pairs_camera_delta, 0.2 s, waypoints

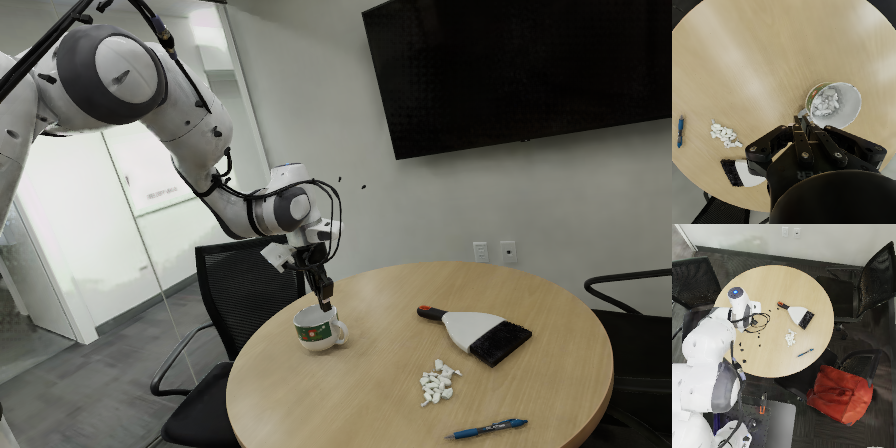R -26 195 930, 23 94 27, -41 -16 90, 10. Camera 560, -23 -94 -25

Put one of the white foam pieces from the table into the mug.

position x=-10 y=+27 z=+69 rotation rx=-3.7 ry=-10.5 rz=-2.8 grip=-10
